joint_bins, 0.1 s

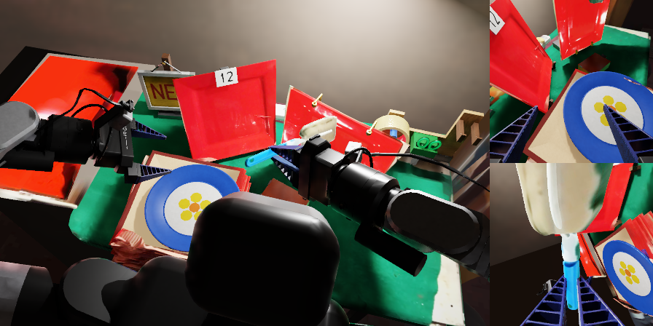R joints 11 -126 -41 -144 -6 4 131, 341 5 269, 54 78 -31, -35 -13 -93, 15. L joints -78 127 -77 -117 -7 -50 -8, 339 242 189, 41 -78 -47, -88 -47 0, 91. Camera -76 -40 843, 55 13 -83, 24 -97 0

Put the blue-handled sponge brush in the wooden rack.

143 127 118 132 131 126 130 0 128 128 128 128 128 128 128 227
